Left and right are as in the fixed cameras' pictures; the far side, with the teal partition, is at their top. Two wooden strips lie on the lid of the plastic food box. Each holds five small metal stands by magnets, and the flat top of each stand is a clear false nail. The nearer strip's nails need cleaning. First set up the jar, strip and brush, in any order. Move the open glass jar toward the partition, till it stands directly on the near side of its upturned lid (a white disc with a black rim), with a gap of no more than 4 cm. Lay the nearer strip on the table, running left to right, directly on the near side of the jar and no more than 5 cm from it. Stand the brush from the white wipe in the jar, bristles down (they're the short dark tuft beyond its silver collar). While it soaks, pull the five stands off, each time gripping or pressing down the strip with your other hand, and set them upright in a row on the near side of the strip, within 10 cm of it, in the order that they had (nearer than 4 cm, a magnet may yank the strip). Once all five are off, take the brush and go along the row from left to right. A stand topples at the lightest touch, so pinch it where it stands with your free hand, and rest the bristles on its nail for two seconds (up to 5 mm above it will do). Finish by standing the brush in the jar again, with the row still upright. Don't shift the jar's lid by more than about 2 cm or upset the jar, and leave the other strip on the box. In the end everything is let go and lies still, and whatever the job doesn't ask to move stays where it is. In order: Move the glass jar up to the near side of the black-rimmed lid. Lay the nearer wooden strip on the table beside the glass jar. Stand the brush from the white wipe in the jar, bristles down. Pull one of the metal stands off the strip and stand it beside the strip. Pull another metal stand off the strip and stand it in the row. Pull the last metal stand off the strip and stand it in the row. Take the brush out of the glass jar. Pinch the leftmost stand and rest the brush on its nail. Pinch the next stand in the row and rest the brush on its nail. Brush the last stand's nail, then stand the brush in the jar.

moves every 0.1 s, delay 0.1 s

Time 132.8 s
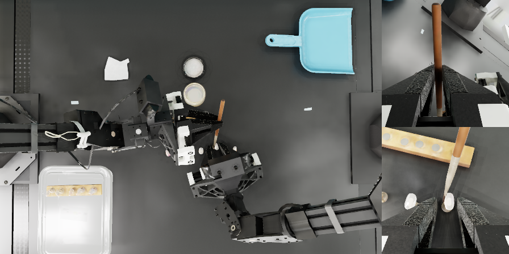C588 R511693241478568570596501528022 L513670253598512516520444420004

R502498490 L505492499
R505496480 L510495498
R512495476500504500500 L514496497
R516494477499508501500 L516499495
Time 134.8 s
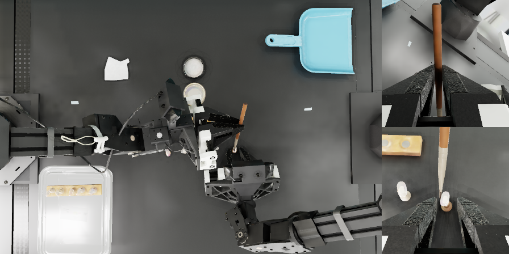C588 R522692239494569572600502507022 L523668251598511517520444420004

R500503503
R500503503
R500502503
R501502502
R501502501
R500502500
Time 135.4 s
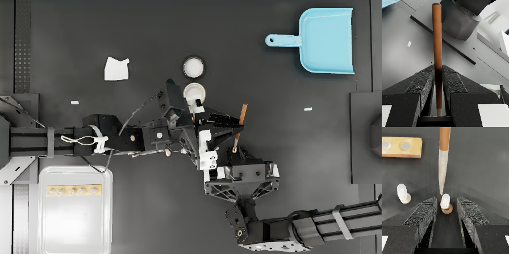C588 R522692239494569573600502507022 L523668251598511517520444420004

R500502500
hold
hold
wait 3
R500500500500500500486 L503501501
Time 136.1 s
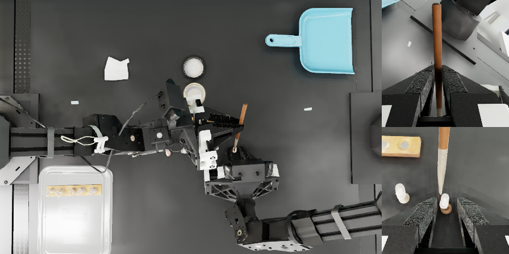C588 R522692239494568573600501507022 L523668251598511517520444420004

R500500500500500500486 L505503502
R500500500500500500493 L505504503
L503505503
L502506503
